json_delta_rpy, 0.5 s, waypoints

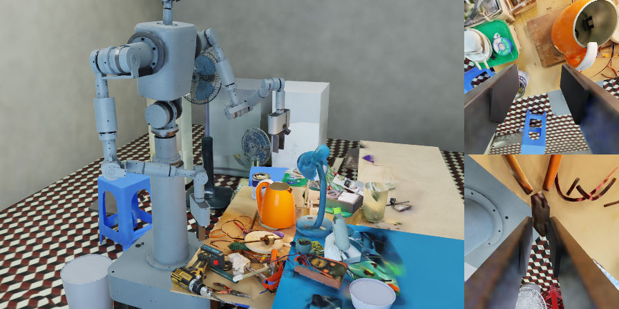R 212 -165 31, 1 0 -100, 68 -73 0, 18. L 449 218 342, 0 1 -100, -21 -98 -1, 48. Camera 913 -1675 1017, -32 88 -34, 94 34 0

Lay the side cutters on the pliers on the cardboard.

{"right": {"position": {"x": 94.1, "y": -117.1, "z": 112.9}, "rotation": {"roll": -0.1, "pitch": 0.5, "yaw": -29.7}, "grip": 0.00}, "left": {"position": {"x": -1.5, "y": -5.2, "z": -0.7}, "rotation": {"roll": -0.1, "pitch": -0.3, "yaw": -0.3}, "grip": 0.54}}
